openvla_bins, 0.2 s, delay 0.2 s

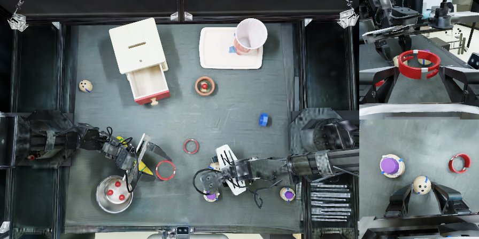R 127 170 821, -34 21 92, -37 -93 8, 47. L -45 154 737, 90 42 9, -42 91 -7, 56. Camera 849, -1 -8 -100

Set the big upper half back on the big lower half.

129 127 107 128 128 128 16 128 128 128 128 128 128 67
